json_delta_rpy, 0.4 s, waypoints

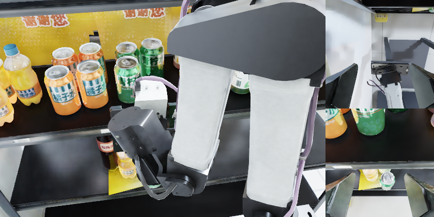R 263 -55 27, 97 0 -25, -1 -100 -5, 83. L 188 276 311, 46 1 -89, 2 -100 0, 87. Camera -164 -32 486, 72 -11 -69, -16 -99 0

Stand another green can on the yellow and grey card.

{"right": {"position": {"x": 7.3, "y": -9.1, "z": 58.1}, "rotation": {"roll": -3.4, "pitch": -1.3, "yaw": 15.7}}, "left": {"position": {"x": -0.1, "y": -0.1, "z": 0.0}}}
